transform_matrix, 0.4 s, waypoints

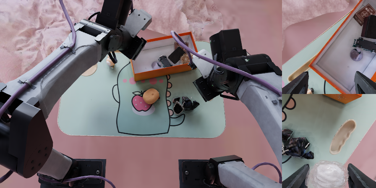R 264 -204 128, 24 -5 -97, 52 -84 17, 47. L 406 27 148, 46 -35 -82, -64 -77 -3, 56. Camera 48 4 714, 30 0 -95, 1 -100 0
right matrix: 0.824 0.516 0.235 0.264 0.540 -0.840 -0.048 -0.204 0.173 0.167 -0.971 0.128; gripper: 0.047
left matrix: 0.618 -0.640 0.457 0.406 -0.537 -0.768 -0.349 0.027 0.575 -0.030 -0.818 0.148; gripper: 0.056

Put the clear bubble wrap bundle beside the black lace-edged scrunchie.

right matrix: 0.716 0.655 0.241 0.188 0.672 -0.740 0.016 -0.246 0.189 0.150 -0.970 0.111; gripper: 0.044
left matrix: 0.577 -0.788 0.215 0.419 -0.615 -0.592 -0.521 -0.078 0.538 0.168 -0.826 0.142
